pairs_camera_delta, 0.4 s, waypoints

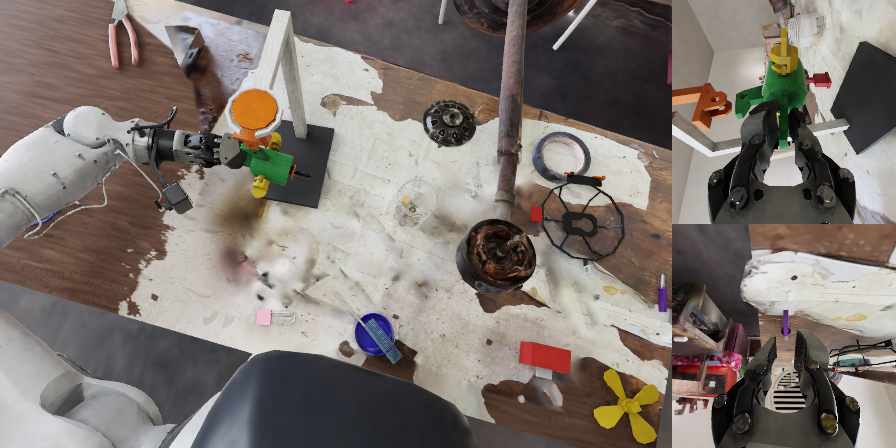R 694 175 761, 9 -7 99, -97 -23 7, 21. L -177 -127 705, 98 11 16, -18 22 96, 9. Camera 833, 0 -27 -96

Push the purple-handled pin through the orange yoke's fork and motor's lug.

R: position x=+1 y=+1 z=+41 rotation rx=-0.4 ry=-0.6 rz=+0.1 grip=-1 | L: position x=+0 y=+0 z=+0 rotation rx=-0.1 ry=+0.0 rz=+0.0 grip=-9
